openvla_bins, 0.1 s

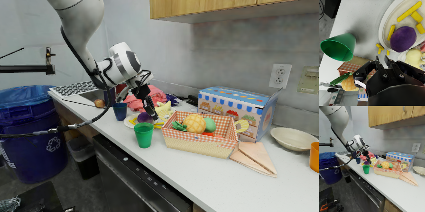R -21 47 774, 42 84 35, -2 -38 93, 28. Camera 403, -2 -93 -38

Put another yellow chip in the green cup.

131 133 130 128 128 128 81
